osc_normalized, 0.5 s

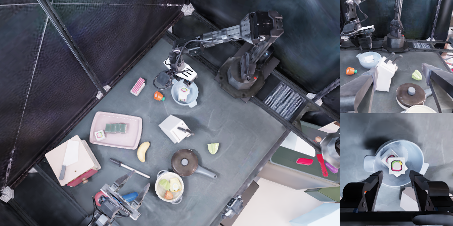R 164 -248 103, -25 13 -96, -97 3 25, 45. L 7 173 281, 2 -100 -1, -100 -2 9, 59. Camera -121 151 1301, 19 -21 -96, -75 -66 -1

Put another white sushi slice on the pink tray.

[-0.002, 0.015, -0.008, 0.033, 0.023, 0.066, -0.56, 0.000, 0.000, 0.000, 0.000, 0.000, 0.000, -1.00]
